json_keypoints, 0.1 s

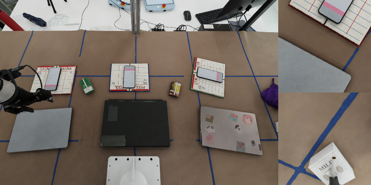R 247 -850 44, -39 -26 -88, 56 -83 0, 4. L 362 431 151, -1 0 -100, 52 -85 0, 87. Camera 226 -17 691, 35 -1 -94, -1 -100 1
{"right": {"points": [293.4, -818.5, 149.8, 239.9, -839.5, 43.7, 253.4, -859.8, 43.7]}, "left": {"points": [362.8, 431.5, 271.0, 390.3, 385.5, 151.0, 334.2, 477.0, 151.1]}}

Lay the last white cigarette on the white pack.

{"right": {"points": [294.3, -817.9, 146.9, 242.1, -840.3, 40.8, 253.2, -857.1, 40.7]}, "left": {"points": [362.9, 431.4, 271.1, 390.4, 385.3, 151.0, 334.1, 477.0, 151.1]}}
